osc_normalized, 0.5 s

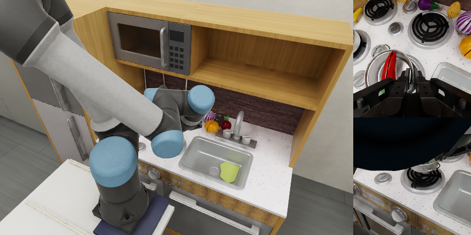R 329 -42 93, 37 37 -85, 50 -85 -16, 8. Camera -283 -314 715, 69 33 -64, 43 -90 0

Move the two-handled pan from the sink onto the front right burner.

[0.004, -0.005, -0.212, -0.010, -0.005, -0.008, 0.38]
